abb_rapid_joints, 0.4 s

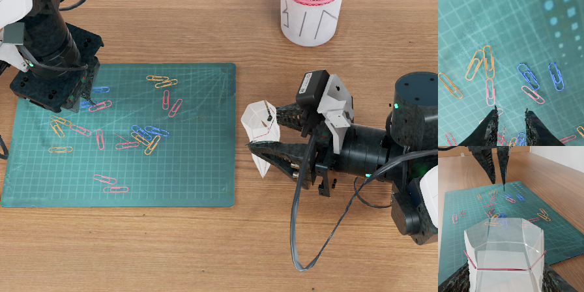R joints 13 123 40 63 -56 -15, 368 -15 69, 32 93 -19, 94 -33 -3, 48. L joints -4 121 91 -55 2 -68, 423 223 54, 9 -4 -100, 91 -41 10, 22. Camera -22 7 715, 50 5 -87, 4 -100 -3
T_ROB_R: MoveAbsJ [13.3,122.9,40.2,63.3,-56.0,-14.9], vmax, fine, tool0;
T_ROB_R: g_MoveTo 48.3;
T_ROB_L: MoveAbsJ [-3.7,120.7,91.4,-54.6,1.9,-68.0], vmax, fine, tool0;
T_ROB_L: g_MoveTo 21.9;

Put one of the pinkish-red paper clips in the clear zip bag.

T_ROB_R: g_MoveTo 42.8;
T_ROB_L: MoveAbsJ [-3.9,121.3,89.3,-54.5,0.7,-69.9], vmax, fine, tool0;
T_ROB_L: g_MoveTo 21.8;
